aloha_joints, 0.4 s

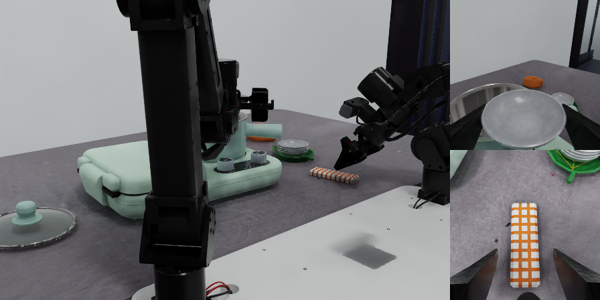R joints 14 29 13 -33 0 0, 189 -259 42, 61 15 -78, 24 -97 0, 58. L joints -49 86 28 58 -4 2, 286 -11 194, 70 -72 -3, -72 -70 1, 78. Camera -440 593 361, 75 -61 -27, -63 -78 0
[-0.862, 1.508, 0.491, 1.017, -0.074, 0.027, 0.88, 0.246, 0.508, 0.220, -0.583, 0.003, -0.002, 0.67]

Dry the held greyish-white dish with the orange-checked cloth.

[-0.862, 1.508, 0.491, 1.017, -0.074, 0.027, 0.74, 0.237, 0.529, 0.198, -0.525, -0.006, -0.009, 0.67]
